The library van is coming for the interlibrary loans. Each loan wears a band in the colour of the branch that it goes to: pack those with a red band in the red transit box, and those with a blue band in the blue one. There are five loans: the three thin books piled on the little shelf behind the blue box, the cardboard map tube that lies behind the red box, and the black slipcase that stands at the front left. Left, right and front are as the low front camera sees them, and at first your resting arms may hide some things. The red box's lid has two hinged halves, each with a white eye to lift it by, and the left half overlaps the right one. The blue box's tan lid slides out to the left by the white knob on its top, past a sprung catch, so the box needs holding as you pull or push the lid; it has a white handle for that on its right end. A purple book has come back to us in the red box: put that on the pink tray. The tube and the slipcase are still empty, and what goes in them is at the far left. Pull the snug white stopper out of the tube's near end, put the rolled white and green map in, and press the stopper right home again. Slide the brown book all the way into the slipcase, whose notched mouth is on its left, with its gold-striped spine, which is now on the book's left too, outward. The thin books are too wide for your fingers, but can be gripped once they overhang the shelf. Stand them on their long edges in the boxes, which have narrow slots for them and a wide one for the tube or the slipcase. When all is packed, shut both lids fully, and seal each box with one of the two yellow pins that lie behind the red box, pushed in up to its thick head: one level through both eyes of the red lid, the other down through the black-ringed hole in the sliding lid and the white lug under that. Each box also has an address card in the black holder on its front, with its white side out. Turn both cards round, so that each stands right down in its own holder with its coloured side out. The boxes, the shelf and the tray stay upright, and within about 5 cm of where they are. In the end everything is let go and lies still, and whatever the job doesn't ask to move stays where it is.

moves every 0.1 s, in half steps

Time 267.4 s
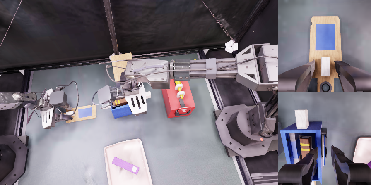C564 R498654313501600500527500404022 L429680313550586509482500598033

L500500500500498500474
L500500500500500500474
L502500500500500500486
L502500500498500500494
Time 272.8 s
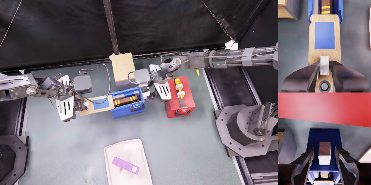C564 R506665326452587486528501404036 L451653312535593511474499596014

L497504496
L499504496
L497504496
L497506495
L499504496
L499504496
L499502496
L500502498
L500502498
L500502498
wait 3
R500500500498500500473
R500500500498500500473
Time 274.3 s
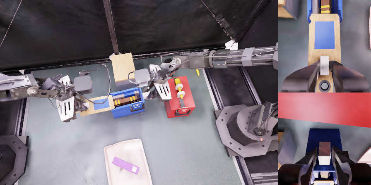C564 R506665326452587486528500404024 L451654312535593511474499597013

R500500500500500500485
R500500500500500500492
R500500500500500500492
R500500500500500500492
L509502502
L520504506
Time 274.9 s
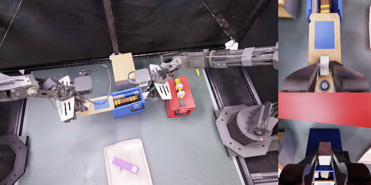C564 R506665326452586486528500404018 L451654312535593510474499597014

L528504509
L535502511
L544498514504500487490
L550494517506500478490
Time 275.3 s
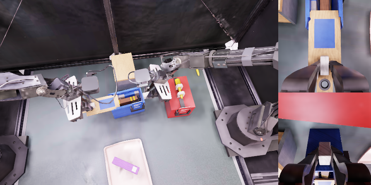C564 R506665326452586486528500404018 L455656313535593510474499597014

L554490518509500474490
L554490518509498474490
L554490518507498482490
L552492516504498491490
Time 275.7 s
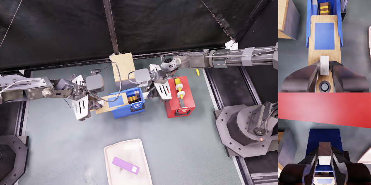C564 R506665326452587486528500404018 L465656315547587513474499597013

L550490517
L546488517
L542488516
L540488517
